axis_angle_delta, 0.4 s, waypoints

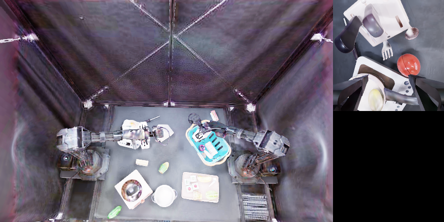R 169 -188 77, 4 18 -98, -63 77 11, 35. L 156 149 123, 29 0 -96, -94 -16 -29, 63. Camera -232 11 1256, 44 1 -90, 3 -100 0

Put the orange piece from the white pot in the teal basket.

right position: -0.7 -0.4 -2.5; rotation: -0.61 0.78 -0.15 2.2; gripper: 0.0
left position: 0.0 0.0 0.0; rotation: 0.50 -0.01 -0.86 0.1
